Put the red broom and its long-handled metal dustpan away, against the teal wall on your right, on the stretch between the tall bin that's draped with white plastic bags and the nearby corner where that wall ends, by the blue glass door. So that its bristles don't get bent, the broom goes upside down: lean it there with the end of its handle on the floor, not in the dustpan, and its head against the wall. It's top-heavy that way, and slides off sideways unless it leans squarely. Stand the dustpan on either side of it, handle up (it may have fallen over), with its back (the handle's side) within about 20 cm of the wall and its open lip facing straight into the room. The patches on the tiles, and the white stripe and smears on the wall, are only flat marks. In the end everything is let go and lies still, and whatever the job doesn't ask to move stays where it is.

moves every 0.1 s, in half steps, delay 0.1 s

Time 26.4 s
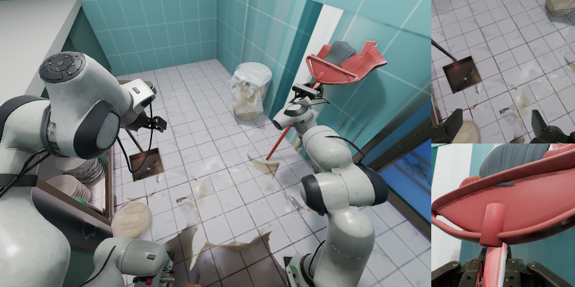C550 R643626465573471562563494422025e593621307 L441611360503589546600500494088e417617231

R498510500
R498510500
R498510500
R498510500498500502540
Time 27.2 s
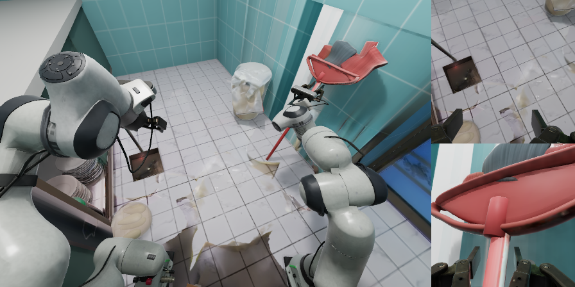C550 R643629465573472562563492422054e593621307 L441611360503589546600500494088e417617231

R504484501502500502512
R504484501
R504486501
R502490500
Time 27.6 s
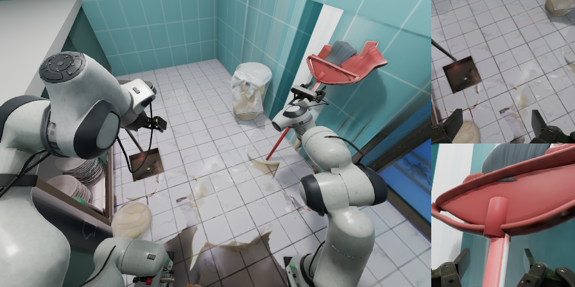C550 R643628465573471562563493422072e593621307 L441611360503589546600500494088e417617231

R502496500
hold
hold
R500504500
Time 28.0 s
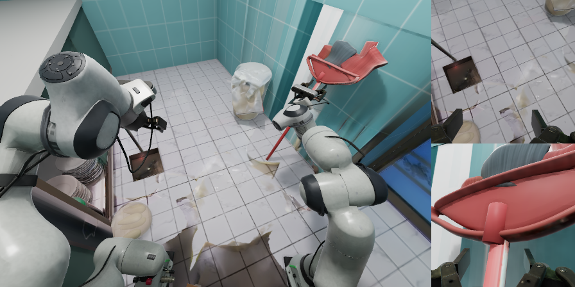C550 R643627465573471561563494422072e593621307 L441611360503589546600500494088e417617231

R500504500
R500504500
hold
hold
hold
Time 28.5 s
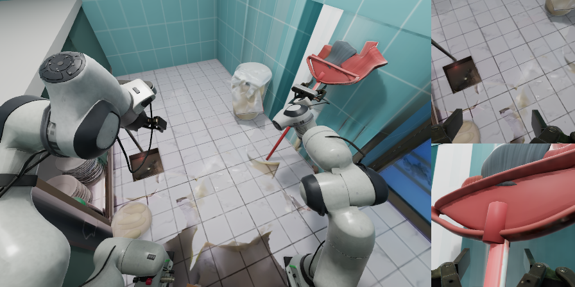C550 R643627465573471562563494423072e593621307 L441611360503589546600500494088e417617231

hold
hold
hold
hold
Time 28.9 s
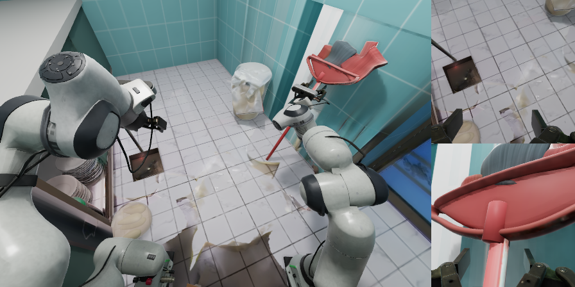C550 R643628465573472562563494422072e593621307 L441611360503589546600500494088e417617231

R479508482 L487502530499494504484
R459516466 L471504560499488508484
R426528436 L446508598498482512485
R400538409 L431510628498478514500
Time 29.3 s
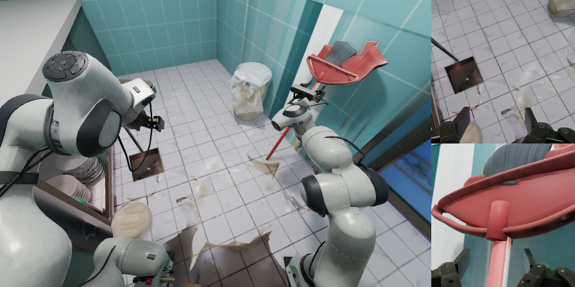C550 R639629463573472562563494423072e593619304 L437612364499589546600503497072e418615235

R375546393495496503500 L412512641502478513500
R359550388488490508500 L401512645505480509500
R353548387482482511500 L387516634509484506500
R353544387477480514500 L377518623514488502500
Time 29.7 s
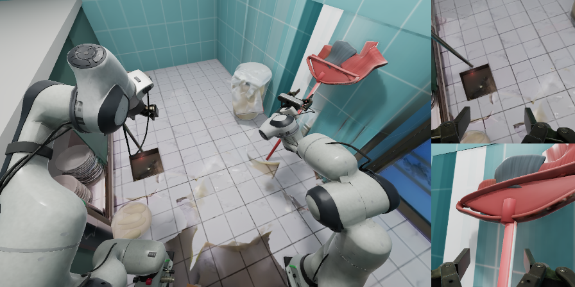C550 R618636451571477566566492426072e594614294 L424616385490587548599507508072e420611245

R358544386477476516500 L367520609518494501500
R360544386475474516500 L363526600522498502500
R362546384477472516500 L360536589524500502500
R364546383477472514500 L361544585526500501500
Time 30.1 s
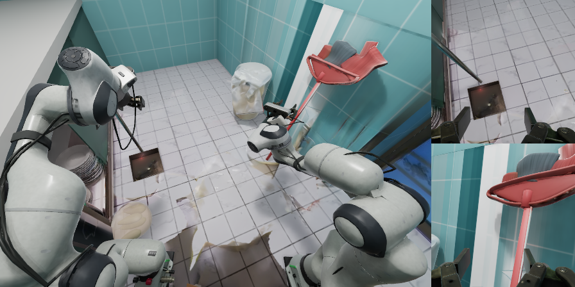C550 R596642439564491577576489436072e602609284 L406618400489583555599505512072e419609252

R367544381480470513500 L364548582526502501500
R367544379480468511500 L368550580529502499500
R369544380480466509500 L372550583531502497500
R369544380482466509500 L373550585533502498500
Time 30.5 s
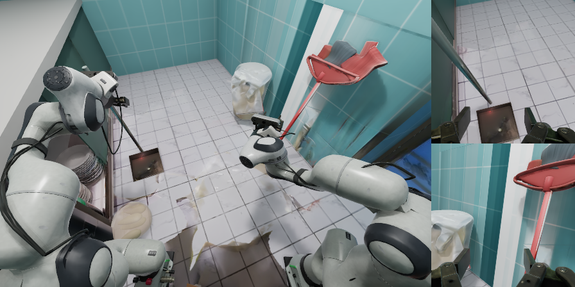C550 R571651421548506588587487453072e612607275 L381626415488572568599504513072e415608256

R374544384482464509500 L381546587533504498500
R380542387484464507500 L389542588533504500500
R394538396486468508500 L408534587528504501500
R409534405489472506500 L422526586524504500500
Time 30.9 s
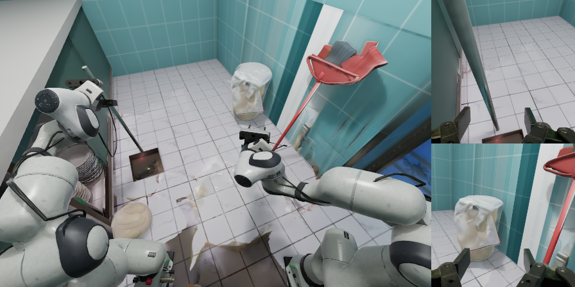C550 R549658405530517594595488472072e618607271 L362632427489559580599501513072e411607265

R427526420491476505500 L443516581520504501500
R441522433491480505500 L454504579516502503500
R467514456495488503500 L472492558511502504500
R488506474 L485486540508500503500
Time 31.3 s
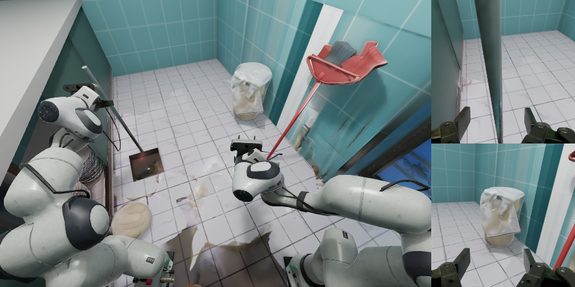C550 R538661396519522596598489484072e621607269 L355637435490553584599499512072e408607273

R502502486 L494484523
R508500491 L496484513
R508500491 L496488510
R508498491 L497490508
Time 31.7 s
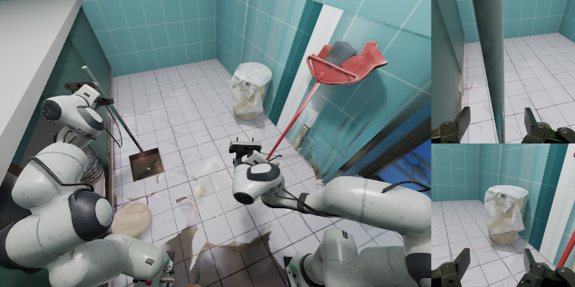C550 R537662394517523596598489486072e622607268 L354636438489552585599500512072e409607277

R507498493 L497494508
R505496497 L499496508
R504496499 L499500506
R504496501 L499500504
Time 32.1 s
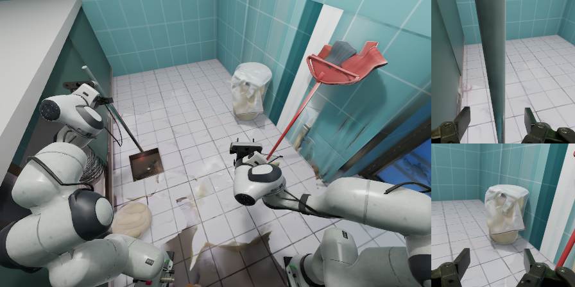C550 R537662393516523596598490486072e623607268 L354635439490551586599500512072e409607277

R504498503
hold
hold
hold
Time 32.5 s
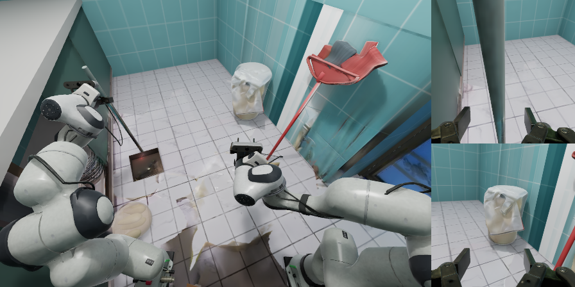C550 R538662393517523596598489485072e623607268 L353635439489551586599501512072e409607278

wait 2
L498514522
L496528544
L496536560
L492540568
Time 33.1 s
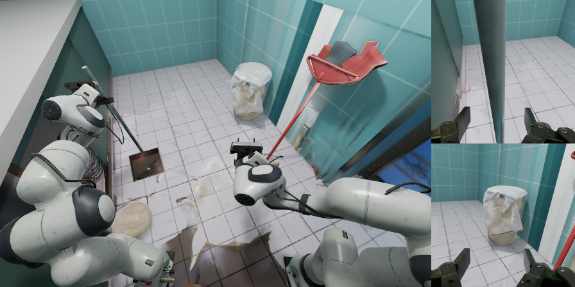C550 R538662393517523596598489485072e623607268 L354637442491550586599499511072e410607282

L492528556
L491518541
L490506523498498502460
L492498509500498502460
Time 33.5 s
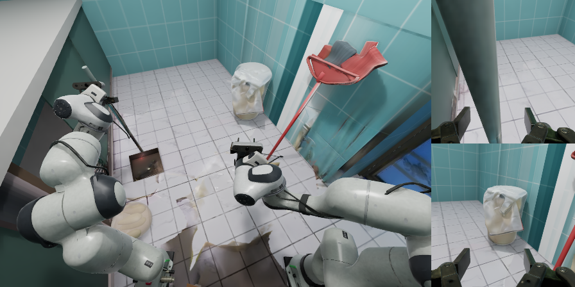C550 R538662393517523596598489485072e623607268 L353642450490551585599500512071e412608290

L494496501500498500460
L496498497500500500460
L496502497498500500460
L496502497498500500470
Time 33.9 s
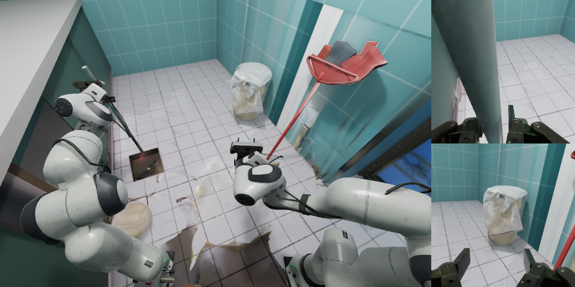C550 R538662393517523596598490485072e623607268 L353641450489551586599501512020e412609291

L498502498498500500480
L500502498498500500480
L500502498498500500480
hold
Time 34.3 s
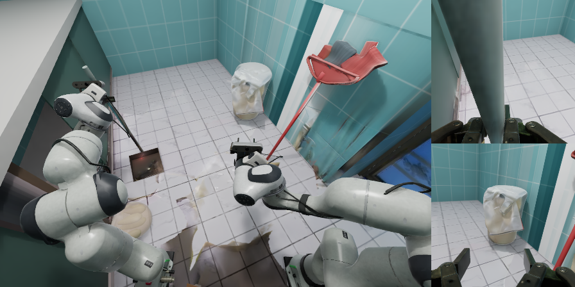C550 R538662393517523596598489485072e623607268 L352641450489551586599501512020e412609291

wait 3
L505474495
L510444492500502500490
L554428495500514498490
L594412498505524497490
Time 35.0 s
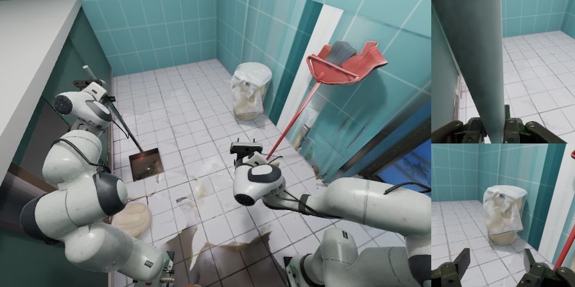C550 R538662393517523596598489485072e623607268 L354640450490554584599503511020e412609290

L642406501507536493490
L677406501510542492490
L696416496510546492490
L699428490512548492490
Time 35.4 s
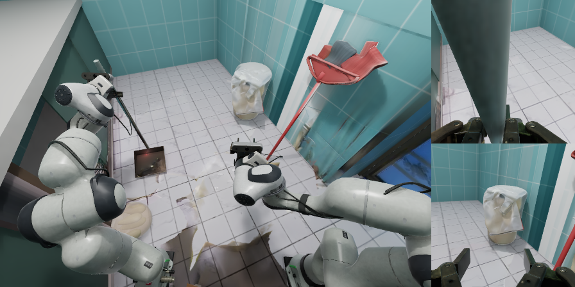C550 R538662393517523596598490485072e623607268 L375633453505555583600501493020e413608288

L696440484510548492490
L693446477510548492490
L692452471510548492490
L693456467510548490490
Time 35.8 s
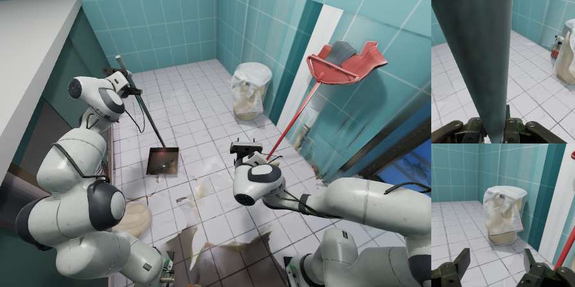C550 R538662393517523596598490485072e623607268 L400631453523556579596500473020e413607285

L692458461510546490490
L690460456510546488490
L691460452510546488490
L690460448510546488490
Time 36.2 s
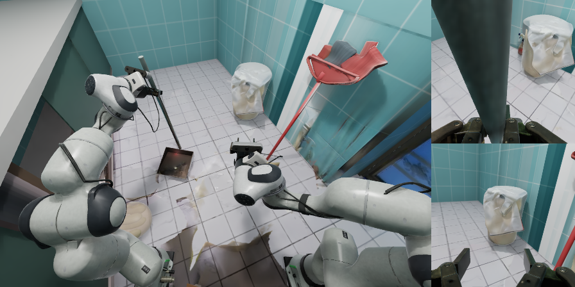C550 R538662393517523596598489485072e623607268 L429631450541556572587498451020e415607285

L688458446510546490490
L687454443510546490490
L685450443508544489490
L682446447508544487490
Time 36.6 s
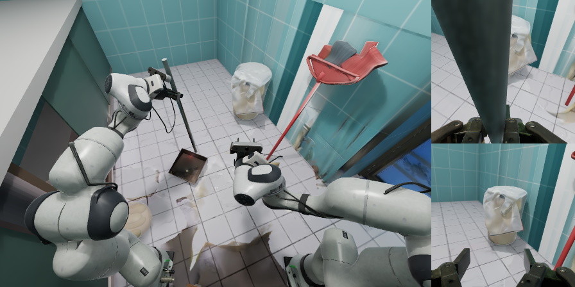C550 R538662393517523596598489485072e623607268 L460633443559556558572497430020e417607285

L681442451508544487490
L682444457510542490490
L683448465510542492490
L686452470510542492490
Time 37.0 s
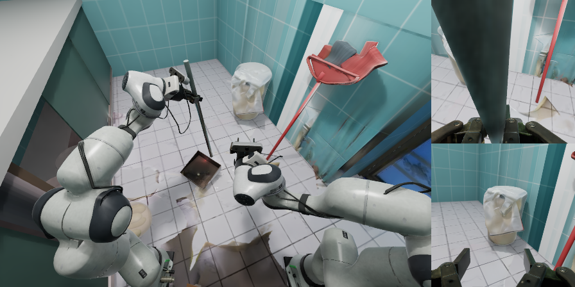C550 R538662393517523596598489485072e623607268 L487631433571556543554496416020e421608287

L686452470510542492490
L686454470510540490490
L682452469510540490490
L676452468508538489490
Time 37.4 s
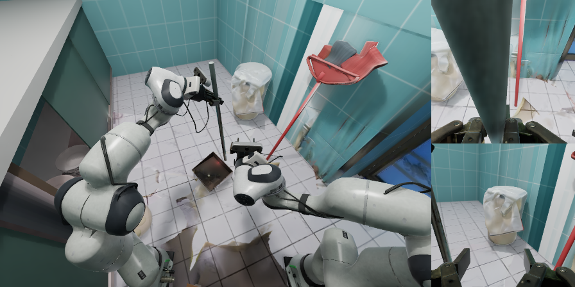C550 R538662393517523596598489485072e623607268 L514631426578556527534497406020e428610293

L659452471508536489490
L645452475508532489490
L619452480508526487490
L602452483508522487490
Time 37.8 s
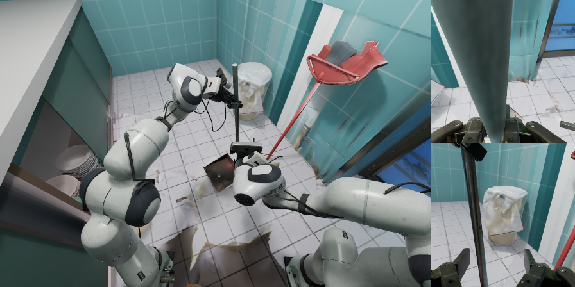C550 R538662393517523596598489485072e623607268 L535631420582556513518498402020e436613300

L568452494506514487490
L541452499506508487490
L520452503504504487490
L512452502504502487490
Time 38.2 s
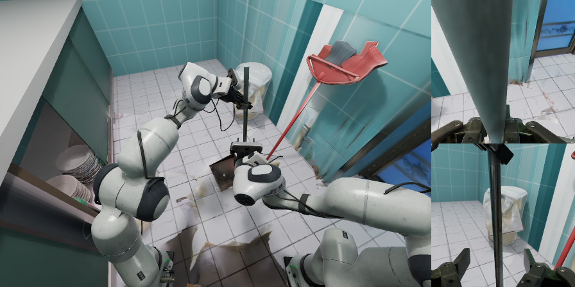C550 R538662393517523596598489485072e623607268 L543631419582556510512499401020e439615303

L510452502504502487490
L510454502502502486490
L508460501502502488490
L504472501501502492490
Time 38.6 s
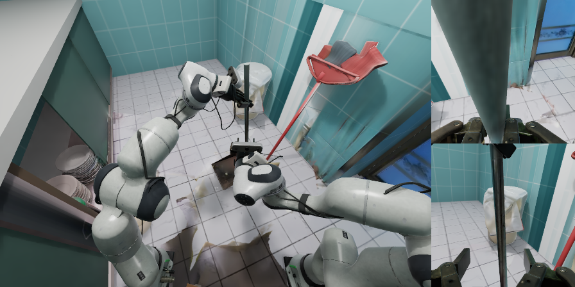C550 R538662393517523596598489485072e623607268 L543627419584554510512500401020e440615303

L502488502
hold
L504504503
L504504501
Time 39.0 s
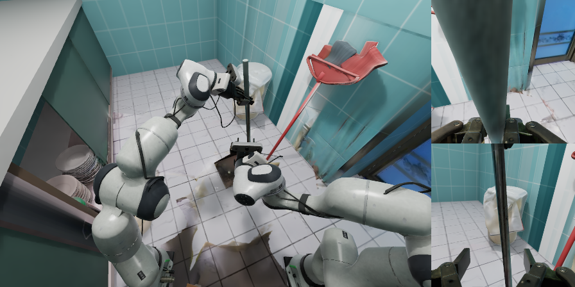C550 R538662393517523596598489485072e623607268 L543624419585551510511500401020e439615304

hold
hold
hold
hold
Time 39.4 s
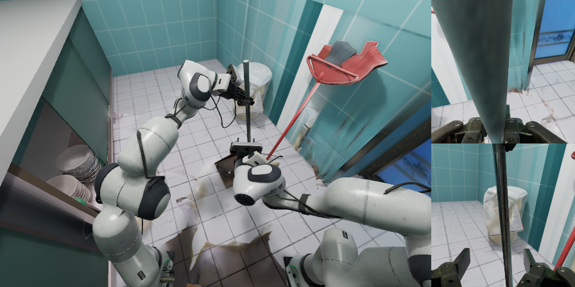C550 R538662393517523596598489485072e623607268 L544625419585551509511500401020e440615304

hold
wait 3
R508514524494502499500
R518528548490506498500
R527546578485508495500
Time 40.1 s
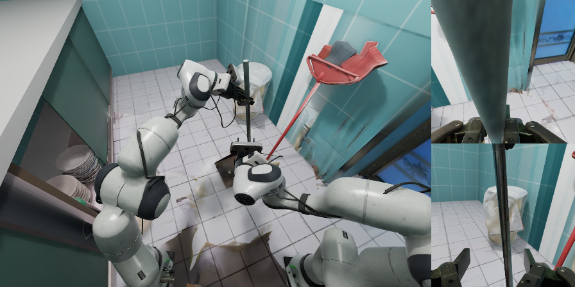C550 R539663395517524596598490485072e621607269 L544625419585551509511500401020e440615304

R532558597479510494500
R532562605479510492500
R530562607479512494500
R525556600483510495500
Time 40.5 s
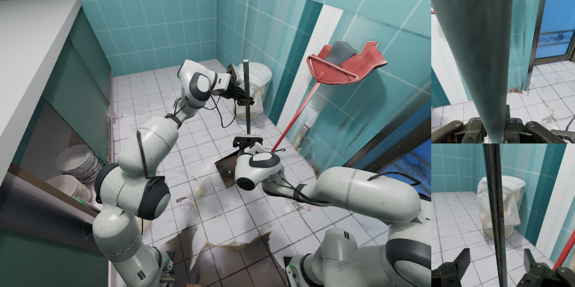C550 R545671411521531593597486482072e613607274 L544625419585551509511500401020e440615304

R518548593487506496500
R513538577490504498500
R511532565492504499500
R507520544494504499500
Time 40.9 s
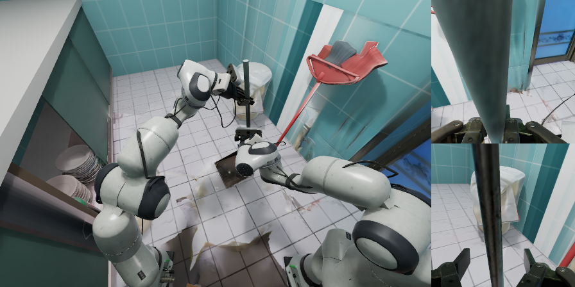C550 R548678424524534591597484481072e604608280 L544625419585551509511500401020e440615304

R501512527
R498506510496502501460
R498502502495502503460
R498500498495502503460
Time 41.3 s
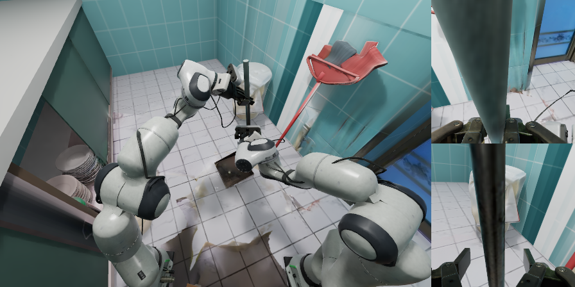C550 R549679428524534591597483481055e600609282 L544625419585551509511500401020e440615304

R501500496495502503460
R501500496495502503462
R501500496495504503469
R501500496495502503478
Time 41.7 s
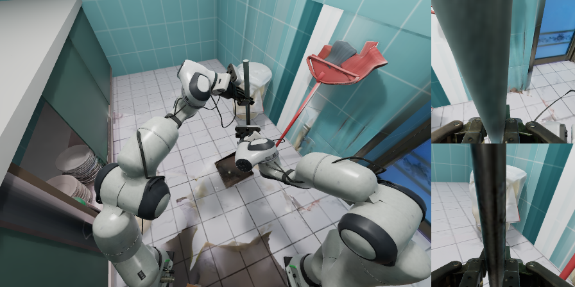C550 R548679428524534591597483481023e600609282 L544625420585551509511500401020e440615304

R501500496496502501477
R503500496498502502477
R503500496
R503500496
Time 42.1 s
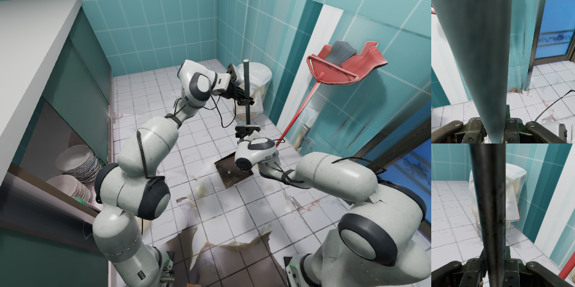C550 R548679428524535590597484481023e600609282 L544625419585551509511500401020e440615304

R503500496
R503500496
R503500496
R503500496
R503500496
R503500496
R503500496
R503500496
R503500496
R503500496
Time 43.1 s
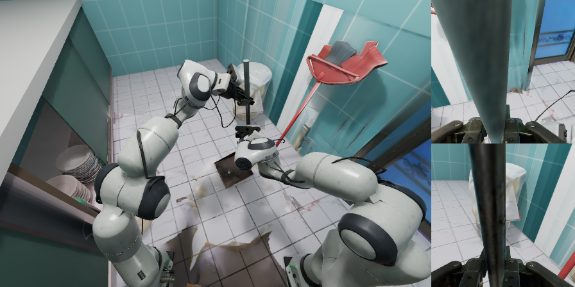C550 R548679427524536590597484480023e600609282 L544625419585551509511500401020e440615304

R503500496
R503500496
R503498496
R503498496
R503498496
R502498498 L500500500500500500540
L500500500500500500540
L500500502500500500540
R500492502 L500508498500502500540
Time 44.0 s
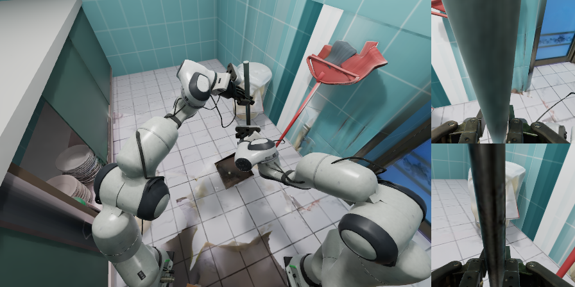C550 R549682426525537590596483480023e600609282 L544622419586550510512500401042e439615304

R493480507 L504518501500502502530
R492476509 L504524503500502502518
R492476509 L504522503500502502506
R493482507 L504516503
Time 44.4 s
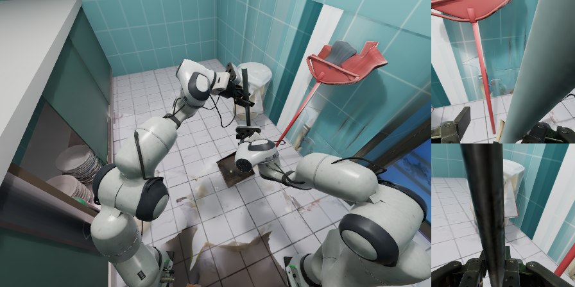C550 R550680426525536590596484480023e600609282 L543624419586551510512499401072e439615303

R493490505 L504508503
R493498503 L503502505
R496502501 L503500505
R496502501 L503500505
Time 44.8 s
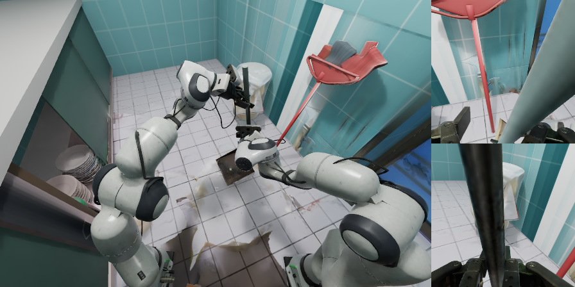C550 R549679427525536590597484479023e601609282 L544625419586551510512499401072e439615303

R496502501 L503500505
R498502502 L503500505
R498502502 L481486503
R498502502 L462472499
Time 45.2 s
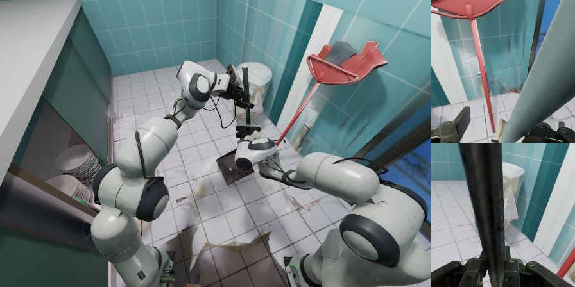C550 R549679427525536590597484480023e601609282 L544625419585551509511500401072e439615303

R522502492498498498490 L427456497
R548500482496498497490 L398442492
R592500463494498497490 L368442489
R631498446492498497490 L351448492
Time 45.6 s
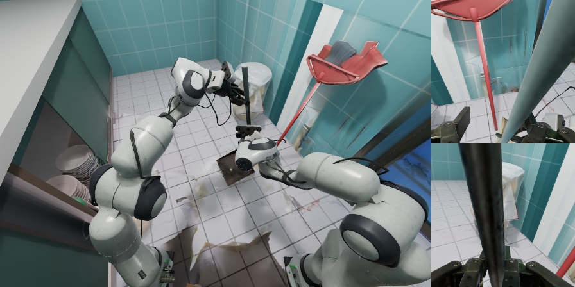C550 R551679427525536590596483480023e603609281 L536621420586551510512500401072e436614303

R665496427490496496490 L344458497
R682494414489494496490 L348470496
R685496409490492498490 L359478494
R681500406492490499490 L367480493
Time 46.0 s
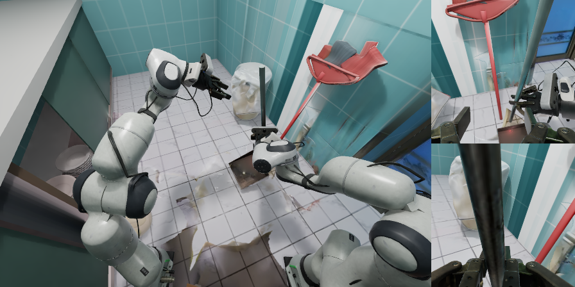C550 R577678420528538588596479479023e619607272 L511614423585551511513501401072e429612301

R676506413494490501490 L382482491
R672508423494490501490 L392480491
R670510445497492504490 L412480491
R669510465499494506490 L425480489
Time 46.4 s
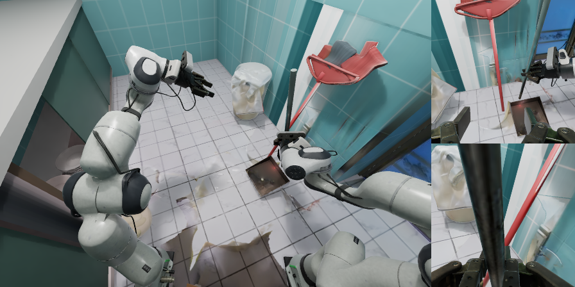C550 R605680411526540588596478482023e637610258 L494613424586551511512501401072e426612301

R660510492501496508490 L451484487
R651510510502496511490 L473490489
R627506528504496511490 L488494488
R608500543506498513490 L494496489
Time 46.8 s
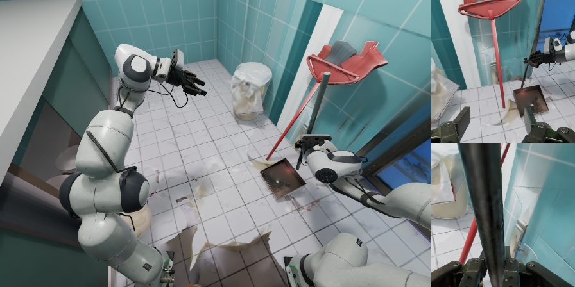C550 R633683411525541588596481482023e645614253 L489611424586550511512501401072e424612301

R578494550507500516490 L494496489
R555492556507500516490 L494496489
R523492545504498511490 L494496491
R498492532503498507490 L491496494
